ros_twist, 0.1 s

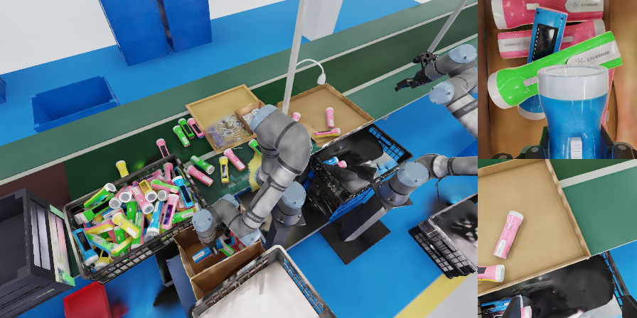R 378 -367 415, 47 -1 -88, 1 -100 2, 87. L -120 710 18, -8 -3 -100, -94 -34 9, 42. Camera -461 643 1186, 58 -11 -81, -18 -98 0

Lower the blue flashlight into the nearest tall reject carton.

right_twist: {linear: {x: 0.000, y: 0.000, z: 0.000}, angular: {x: 0.00, y: 0.00, z: 0.00}}
right_gripper: {position: 0.087}
left_twist: {linear: {x: 0.001, y: 0.000, z: -0.044}, angular: {x: 0.00, y: 0.00, z: 0.00}}
left_gripper: {position: 0.002}
